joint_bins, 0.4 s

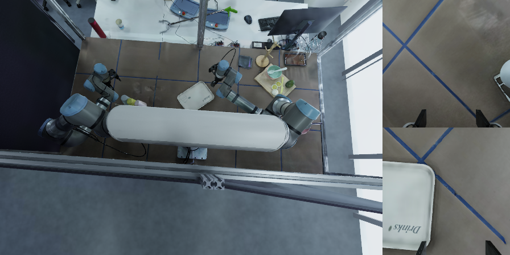R joints 43 -51 89 -92 118 13, 540 -179 121, 0 1 -100, 69 -72 -1, 87. L joints -70 -79 -110 -92 -121 22, 411 743 183, -5 24 -97, -70 -70 -14, 77. Camera -145 16 1581, 18 1 -98, 6 -100 1

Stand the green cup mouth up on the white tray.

128 128 128 128 128 128 255 171 150 82 111 159 154 223
